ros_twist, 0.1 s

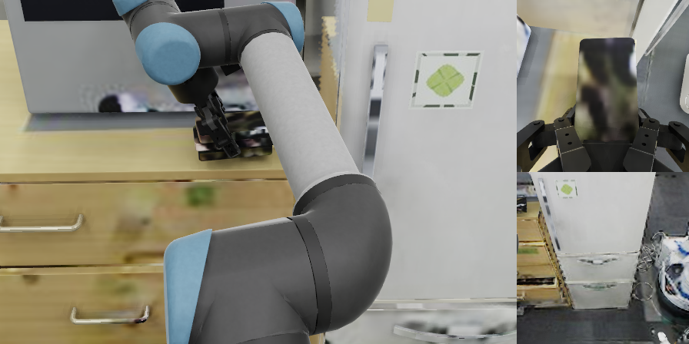R 784 320 92, 12 -41 -91, -97 -26 -2, 55. Camera -183 194 737, 80 6 -59, 8 -100 0

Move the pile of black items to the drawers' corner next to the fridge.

twist: {linear: {x: 0.006, y: -0.110, z: -0.018}, angular: {x: 0.01, y: 0.00, z: -0.37}}
gripper: {position: 0.015}
